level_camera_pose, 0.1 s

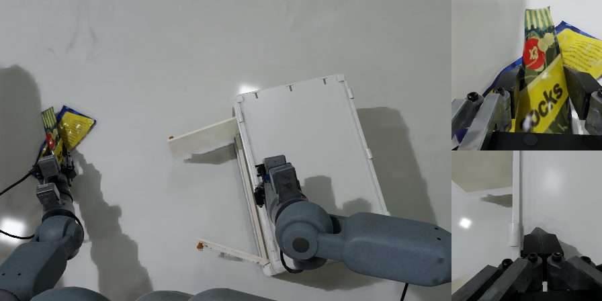R 88 1180 234, -13 87 48, 96 0 26, 0. L -444 1425 359, -24 51 83, 96 0 27, 40. Camera 1463, 0 97 24, 100 0 0
R522795309487587548596500526000 L389856340476551583596500527040

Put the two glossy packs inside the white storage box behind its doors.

R523798307487588546596500526000 L389848341477550583596499527000
